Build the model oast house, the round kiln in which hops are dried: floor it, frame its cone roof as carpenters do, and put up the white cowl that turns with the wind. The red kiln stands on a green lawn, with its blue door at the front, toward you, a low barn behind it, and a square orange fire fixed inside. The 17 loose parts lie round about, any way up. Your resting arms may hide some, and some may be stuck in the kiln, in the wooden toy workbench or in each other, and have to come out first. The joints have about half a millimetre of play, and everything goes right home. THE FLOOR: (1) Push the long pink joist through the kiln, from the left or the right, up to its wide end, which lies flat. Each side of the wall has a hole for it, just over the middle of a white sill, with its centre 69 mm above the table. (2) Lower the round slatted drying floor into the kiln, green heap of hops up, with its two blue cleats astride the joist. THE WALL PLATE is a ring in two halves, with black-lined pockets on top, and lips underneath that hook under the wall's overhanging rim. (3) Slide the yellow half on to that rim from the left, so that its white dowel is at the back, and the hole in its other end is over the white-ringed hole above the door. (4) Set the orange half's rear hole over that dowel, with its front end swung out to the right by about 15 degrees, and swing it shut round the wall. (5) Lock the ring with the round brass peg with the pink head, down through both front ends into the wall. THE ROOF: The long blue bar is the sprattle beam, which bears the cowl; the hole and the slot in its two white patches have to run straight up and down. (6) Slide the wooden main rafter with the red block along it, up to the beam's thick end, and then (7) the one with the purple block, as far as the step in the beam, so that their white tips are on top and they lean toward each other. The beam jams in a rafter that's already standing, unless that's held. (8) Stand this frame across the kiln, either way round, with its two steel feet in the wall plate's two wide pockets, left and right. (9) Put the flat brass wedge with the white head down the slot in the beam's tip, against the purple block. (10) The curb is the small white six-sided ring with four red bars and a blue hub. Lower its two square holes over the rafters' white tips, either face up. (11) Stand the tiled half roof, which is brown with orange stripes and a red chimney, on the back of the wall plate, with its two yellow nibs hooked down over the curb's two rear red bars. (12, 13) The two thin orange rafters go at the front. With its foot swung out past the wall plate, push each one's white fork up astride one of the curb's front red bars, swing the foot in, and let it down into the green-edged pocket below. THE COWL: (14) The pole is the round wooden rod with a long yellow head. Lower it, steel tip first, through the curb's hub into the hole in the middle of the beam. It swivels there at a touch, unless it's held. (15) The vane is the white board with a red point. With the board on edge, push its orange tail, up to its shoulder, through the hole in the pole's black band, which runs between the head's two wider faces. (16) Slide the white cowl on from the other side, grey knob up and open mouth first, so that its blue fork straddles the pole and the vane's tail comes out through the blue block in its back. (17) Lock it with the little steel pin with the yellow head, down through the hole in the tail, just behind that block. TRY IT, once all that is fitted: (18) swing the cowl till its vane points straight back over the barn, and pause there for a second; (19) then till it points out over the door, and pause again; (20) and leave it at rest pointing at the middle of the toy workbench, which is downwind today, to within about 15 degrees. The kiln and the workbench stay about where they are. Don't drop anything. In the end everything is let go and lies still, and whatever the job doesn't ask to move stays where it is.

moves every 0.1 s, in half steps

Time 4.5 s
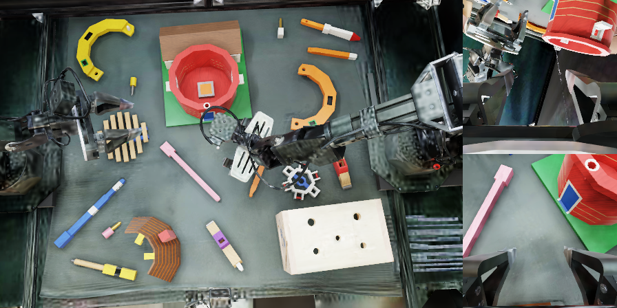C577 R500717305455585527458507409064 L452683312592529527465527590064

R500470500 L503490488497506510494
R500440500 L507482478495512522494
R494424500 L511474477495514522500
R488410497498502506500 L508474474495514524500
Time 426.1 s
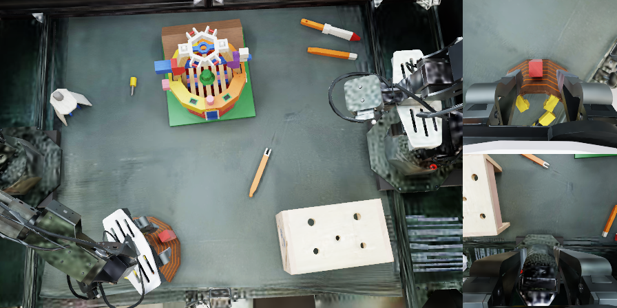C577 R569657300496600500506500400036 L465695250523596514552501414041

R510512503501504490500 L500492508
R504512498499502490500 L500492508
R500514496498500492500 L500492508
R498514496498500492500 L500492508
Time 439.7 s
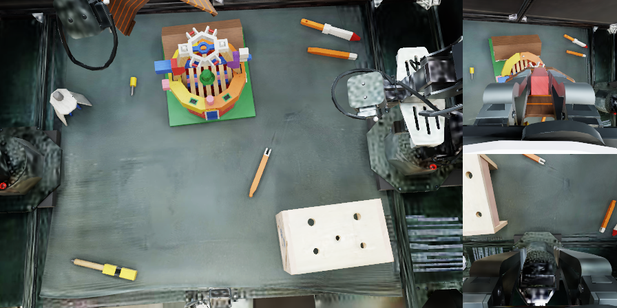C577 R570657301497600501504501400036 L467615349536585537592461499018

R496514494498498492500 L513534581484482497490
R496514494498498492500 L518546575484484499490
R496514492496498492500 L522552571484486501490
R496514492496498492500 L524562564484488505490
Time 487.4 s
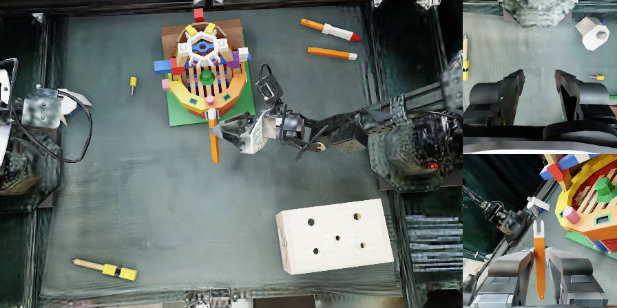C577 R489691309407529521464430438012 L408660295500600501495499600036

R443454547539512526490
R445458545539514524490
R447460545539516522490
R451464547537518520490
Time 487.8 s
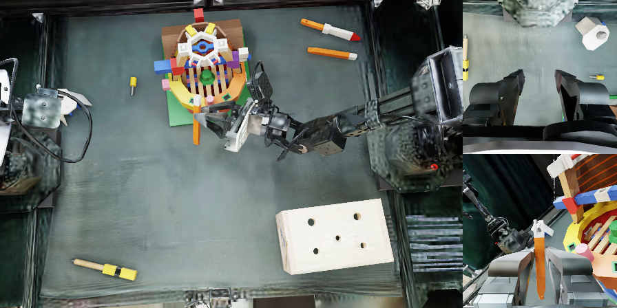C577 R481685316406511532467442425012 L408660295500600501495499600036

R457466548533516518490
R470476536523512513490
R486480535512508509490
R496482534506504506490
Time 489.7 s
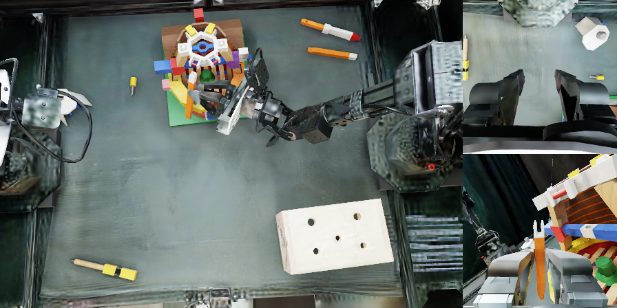C577 R479683327408502539465450420012 L408660295500600501495499600036

R500482508
R500484506
R500490506
R500492504
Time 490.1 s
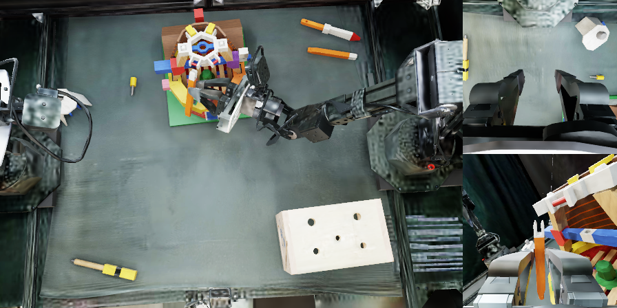C577 R479681328408501539466450421012 L408660295500600501495499600036

R498494502
R498494500
R498496500
R498496500
R498496500
R498496500
R500494504500500504490
R500490508
R500490506
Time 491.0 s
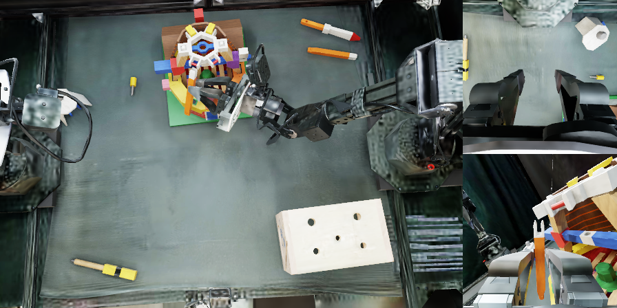C577 R479681329408499540466449421012 L408660295500600501495499600036

R500494506
R498494500
hold
R500494502
R502490504
R502490506
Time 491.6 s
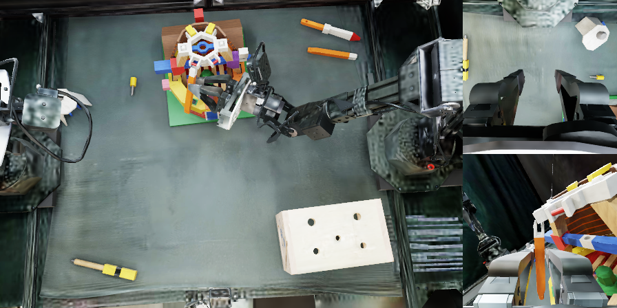C577 R479679329408499540466449421012 L408660295500600501495499600036

R502490508
R502490506502500500490
R502490508
R504490506
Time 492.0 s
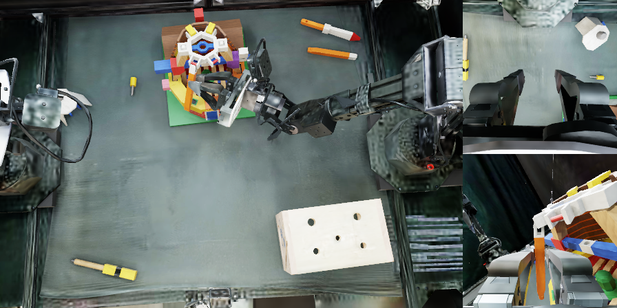C577 R479678330408499540467449421012 L408660295500600501495499600036

R504490508
R504494506
R502498504
hold
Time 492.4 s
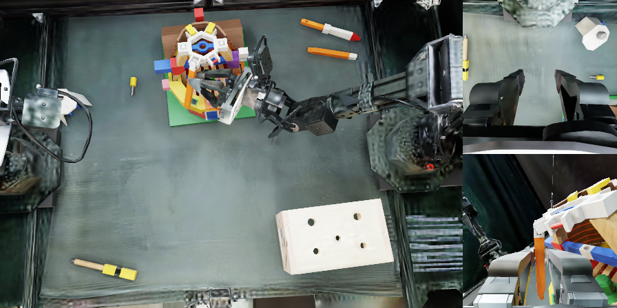C577 R479676331408498540467449421012 L408660295500600501495499600036

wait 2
R504500504510500495490
R505498510517500489490
R506498508523498485490
R506500506523498483490
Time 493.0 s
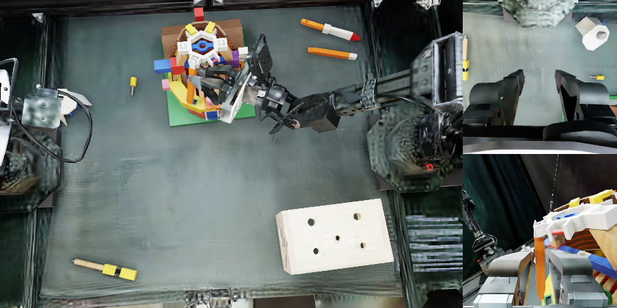C577 R480676332408499539465458417012 L408660295500600501495499600036

R504504502515498487490
R504504500506498494490
R502504498
R502502498
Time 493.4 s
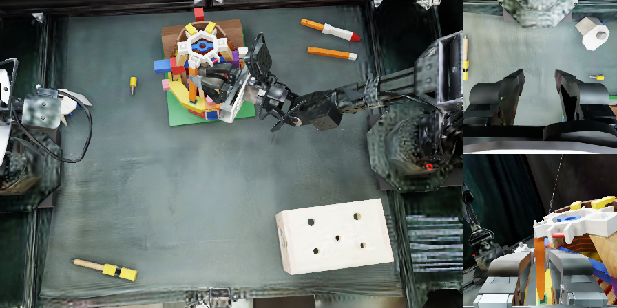C577 R480676333408501538464465414012 L408660295500600501495499600036

R502504500
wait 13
R500504500498500500490
R500504498
hold
hold
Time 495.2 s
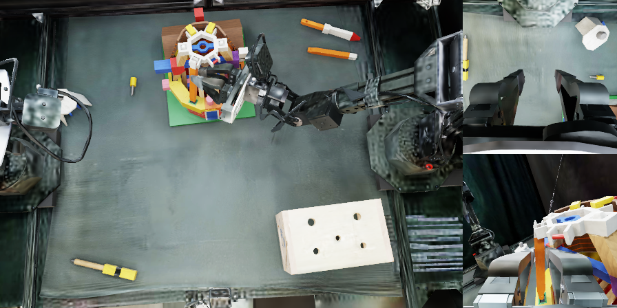C577 R480676333408501538464465414012 L408660295500600501495499600036

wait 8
R500504498
R500504498502500498490
R500504498
hold
hold
hold
R500502500
R500506500
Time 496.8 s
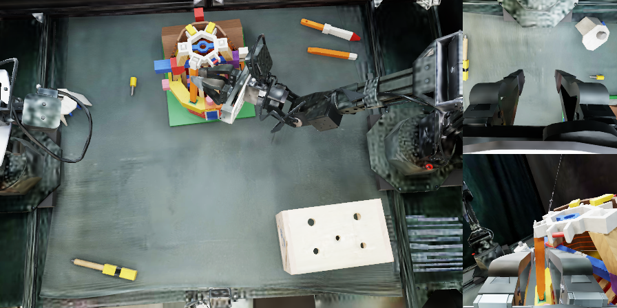C577 R481677333408502539463465414012 L408660295500600501495499600036

R500508500
R500510500
R500510500
R502510500
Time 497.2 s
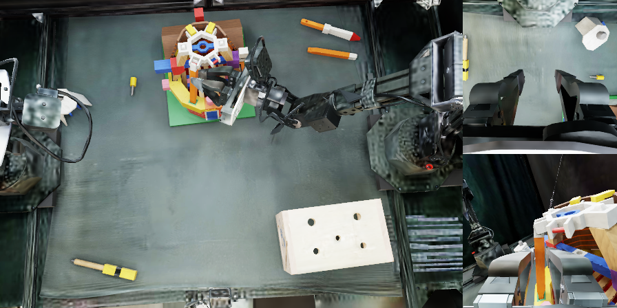C577 R480678332408501538464466413012 L408660295500600501495499600036

R502510500
R500510500
R500508500
R500510500
R500510500
R502510502
R500508500
R500508500
R500508500
R500508500
R500508500
R502508502
R500508500
R500504500
R500500500498500500490
R500502500498500500514
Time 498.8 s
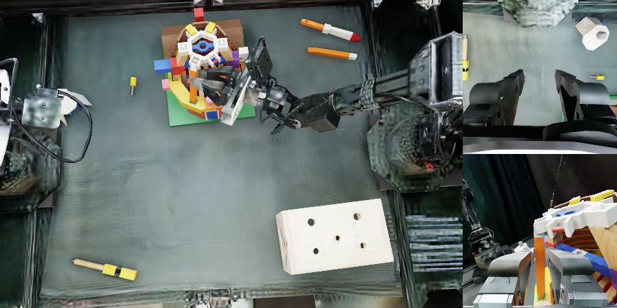C577 R480678332408500538464466413013 L408660295500600501495499600036

R500502500500500500513
R500500500500500500511
R500490500
R500488500
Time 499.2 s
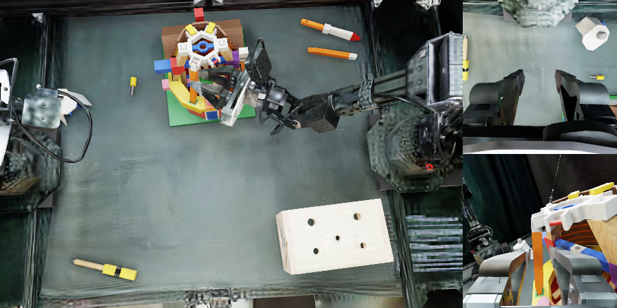C577 R480680332408502538463466413024 L408660295500600501495499600036

R500486502
R500488502
R500488502
R500488502
R500488502
R500488502
R500490500
R500490500
R500490500
R500492502
R500492500
R500492502
R500492502
R500492500
R500492500
R500492502
R516490495
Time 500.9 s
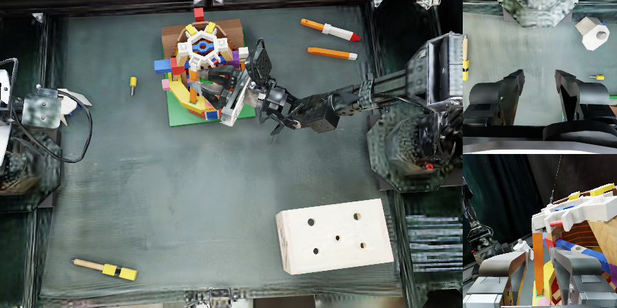C577 R481679332408502538464466413024 L408660295500600501495499600036

R533490486
R556490475500498496500
R568494464499494490500
R564500464495488476500
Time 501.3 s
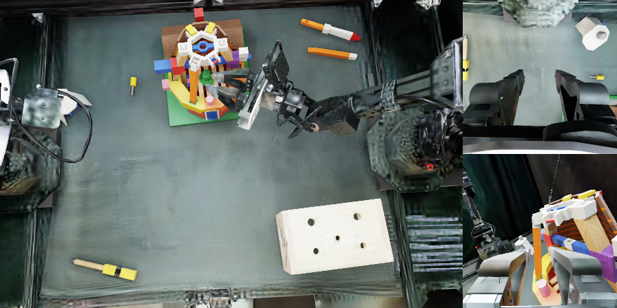C577 R490678329407506537464466413024 L408660295500600501495499600036

R558506467494484466500
R556504473496480460500
R557506481501480456500
R563500492505482456500
